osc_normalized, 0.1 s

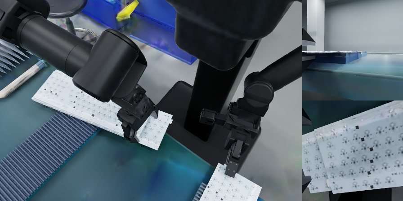R 200 -44 54, -15 16 -98, -99 0 15, 80. L 151 213 13, 97 25 0, 0 0 -100, 17. Camera 446 166 706, -43 -33 -84, -61 80 0

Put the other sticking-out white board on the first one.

[0.008, -0.003, -0.003, -0.004, -0.006, 0.002, -0.51, -0.109, -0.027, -0.001, 0.000, 0.006, -0.100, 0.67]
